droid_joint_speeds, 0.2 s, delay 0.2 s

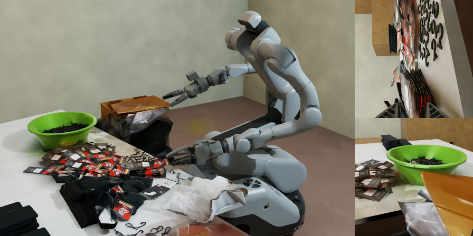R joints -127 2 8 -162 5 -16 6, 345 -256 170, 94 1 -35, 1 -100 1, 119. L joints 87 21 12 -116 78 12 8, 492 188 45, 98 -13 -14, -14 3 -99, 26. Camera 1026 1745 842, -32 -88 -34, -94 34 0

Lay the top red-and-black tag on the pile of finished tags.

[0.00, 0.00, 0.00, 0.00, 0.00, 0.00, 0.00, 0.01, -0.04, 0.00, 0.00, 0.03, -0.01, -0.01, 0.00, 0.80]
